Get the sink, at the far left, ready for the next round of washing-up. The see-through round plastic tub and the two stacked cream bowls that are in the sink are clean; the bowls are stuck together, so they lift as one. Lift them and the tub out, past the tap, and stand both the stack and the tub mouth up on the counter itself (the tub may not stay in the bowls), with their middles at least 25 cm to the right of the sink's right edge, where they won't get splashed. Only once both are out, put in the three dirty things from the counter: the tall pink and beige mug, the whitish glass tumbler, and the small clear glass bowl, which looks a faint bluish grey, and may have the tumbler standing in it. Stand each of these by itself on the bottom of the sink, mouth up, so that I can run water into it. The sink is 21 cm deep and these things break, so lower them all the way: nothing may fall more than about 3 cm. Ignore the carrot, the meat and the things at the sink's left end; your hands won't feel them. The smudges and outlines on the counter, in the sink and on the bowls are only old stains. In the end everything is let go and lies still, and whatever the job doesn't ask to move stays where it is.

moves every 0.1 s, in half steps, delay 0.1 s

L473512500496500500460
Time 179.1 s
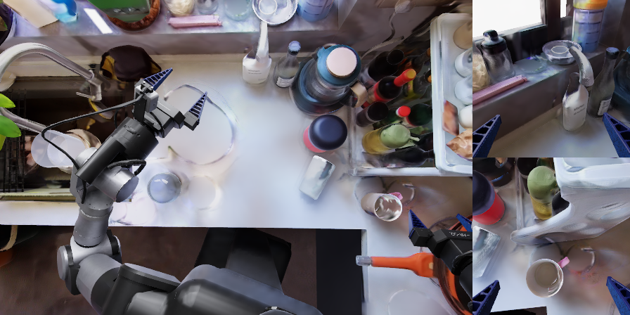C585 R603661231505582557600500492104e612602131 L463658311556524579582500442104e397667201

L445522502491500500460
L426530505488498501460
L426530505488498501479
L426530505488498501492
L427530504487498500500
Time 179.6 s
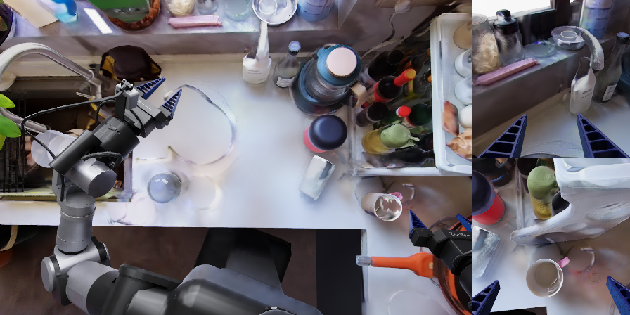C585 R603661231505582557600500492104e612602131 L450664311557530576581495441052e392662198

L428530502487496500500
L428528502487494500500
L428528496485490499500
L428528491486486497500
L433528482485480495500
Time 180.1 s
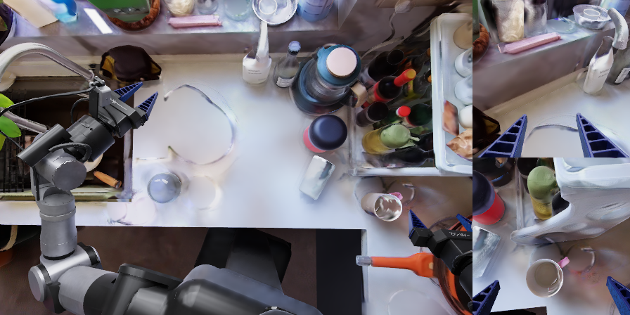C585 R603661231505582557600500492104e612602131 L434670311555538575583489445051e390658196

L434526476484476492500
L437524469484472492500
L438524467482468491500
L441522466482468491500
L441522466484468492500
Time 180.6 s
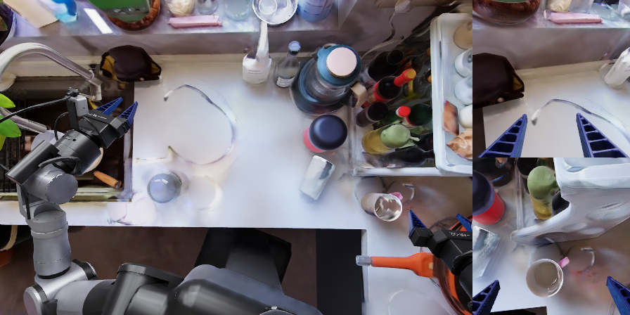C585 R603661231505582557600500492104e612602131 L415678304538547579592474472051e389656185

L440524463484468492500
L441524462483468489500
L442522464483468489500
L441522466482468491500
L441522466482468491500
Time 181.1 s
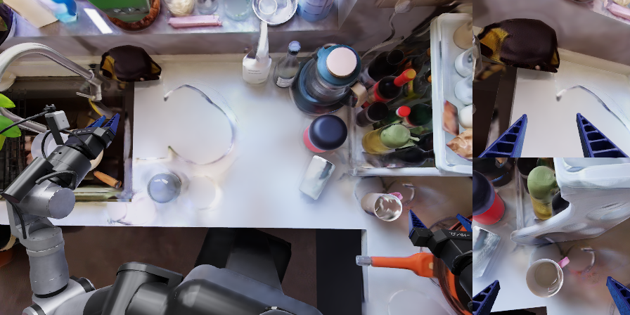C585 R603661231505582557600500492104e612602131 L400684295519557580593463505051e390654176

L440522463482468491500
L440522463482468491500
L439522465482468491500
L437524464482466491500
L437524464482466491500
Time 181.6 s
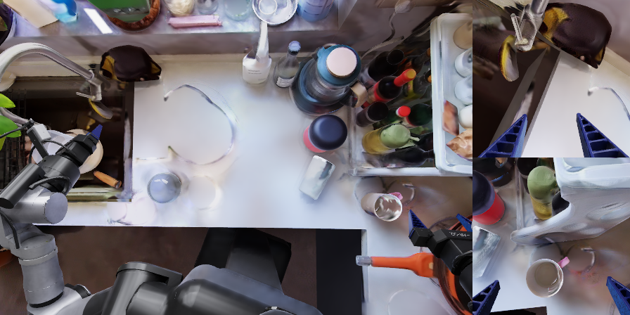C585 R603661231505582557600500492104e612602131 L385690286502569572583458538051e390651173

L439522465482468491500
L437522464482468491500
L437522464482468491500
L437522464482466491500
L437520464482466491500
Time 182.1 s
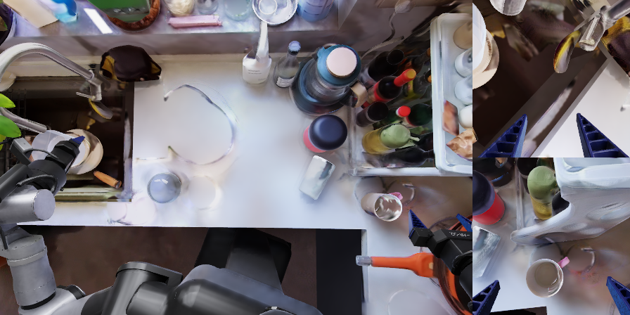C585 R603661231505582557600500492104e612602131 L369696277489580558563460567051e388648174

L437520464481468493500
L435518465481468493500
L437516464479468492500
L437514464479468492500
L438512467479468492500
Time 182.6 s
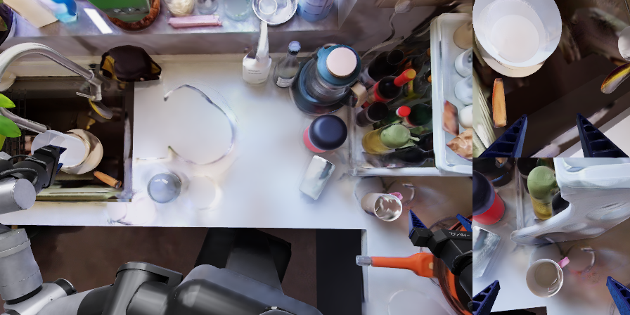C585 R603661231505582557600500492104e612602131 L353701267480590538537471588051e384644180

L443514467479468492500
L451512473483474494500
L462510479487480496500
L470506483488484496500
L476506486490486497500
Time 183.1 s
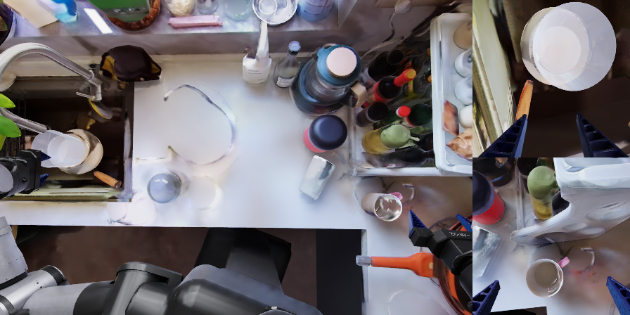C585 R603661231505582557600500492104e612602131 L341703260479596519514484598051e381639189

L479506488493488496500
L483504489495490497500
L486502493496492498500
L487502494496494498500
L488502492494494499500
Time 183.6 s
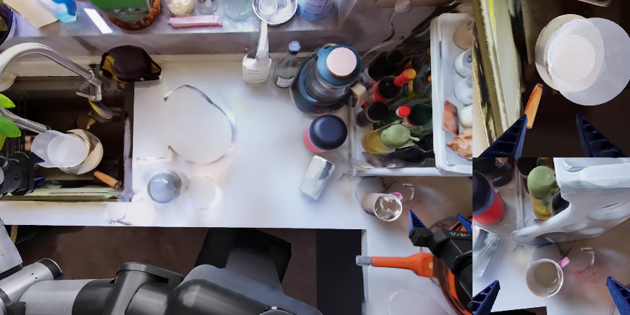C585 R603661231505582557600500492104e612602131 L336704257479597512505489599051e380637193

L493502496496494498500
L495502497
L493502496498496499500
L496500498
hold
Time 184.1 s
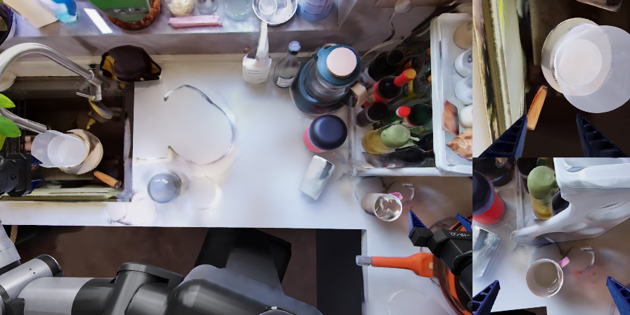C585 R603661231505582557600500492104e612602131 L334705256480598509501491600051e380636195

hold
hold
L487524507
L474550516
L471562517
L471562517
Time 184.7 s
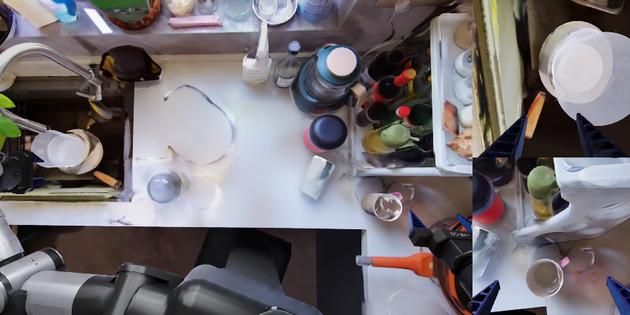C585 R603661231505582557600500492104e612602131 L331711258480598508501492600051e381638200

L478566513
L485570508
L493562505
L496552503
L499534502
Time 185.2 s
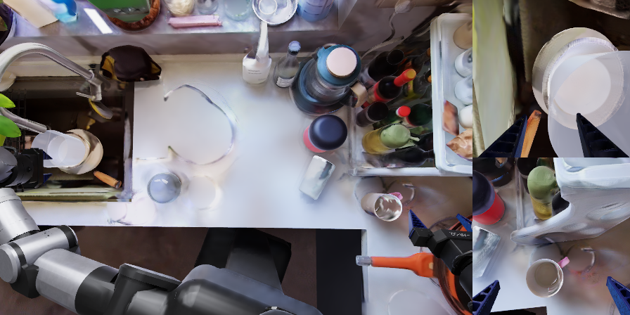C585 R603661231505582557600500492104e612602131 L326726261479597508501492600051e384643211

L501520498
L501508498497500501460
L501504498497500501460
L502502501500500500463
L498502499500500500482
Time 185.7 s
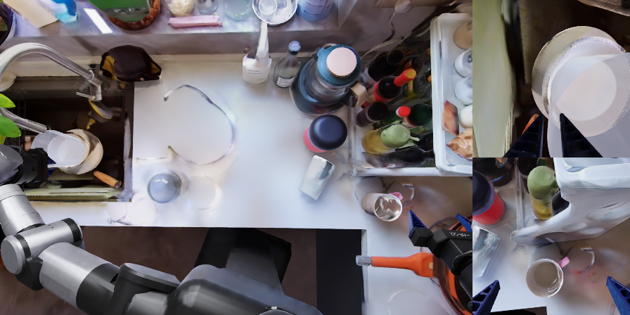C585 R603661231505582557600500492104e612602131 L326730261479598508501492600014e386644215

L499502497500500500493
L499502497500500500493
L499502497500500500494
hold
hold
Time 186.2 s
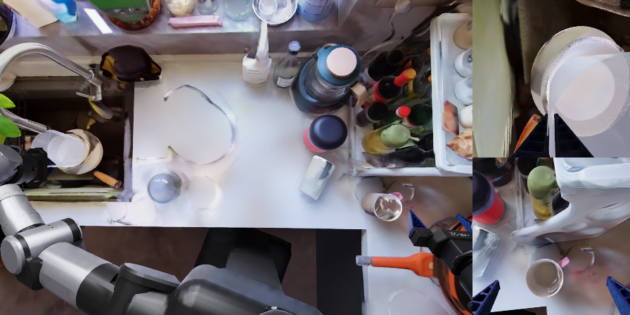C585 R603661231505582557600500492104e612602131 L326730261479597508501492600008e385644215

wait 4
L501484498
L501468498
L499436502
L499410506
L497436510
L499478506
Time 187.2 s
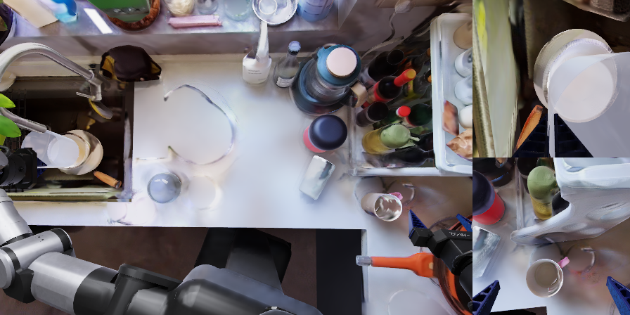C585 R603661231505582557600500492104e612602131 L326719260480598507500493600007e383640210

L501498503
L501498503
L500496504
L502496505
L500496504
L500496504
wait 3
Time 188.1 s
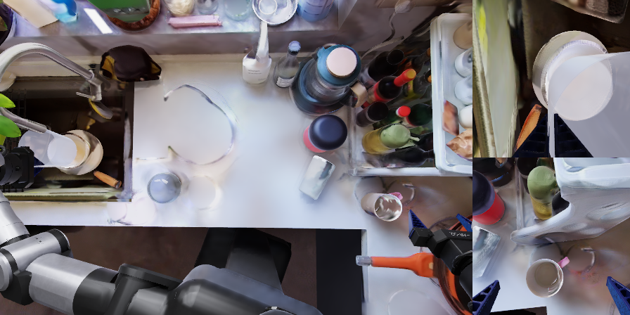C585 R603661231505582557600500492104e612602131 L326717261479598508501492600007e382639208

L529494501
L556488504
L566486502
L566484502
L566484502
L566484502
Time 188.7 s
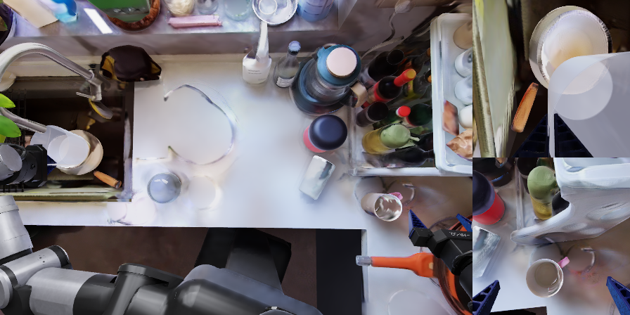C585 R603661231505582557600500492104e612602131 L340714262480598508500492600007e381641200

L567484504
L569486505500504500494
L570486508500510500494
L569486510500514500494
L567486513500518500494
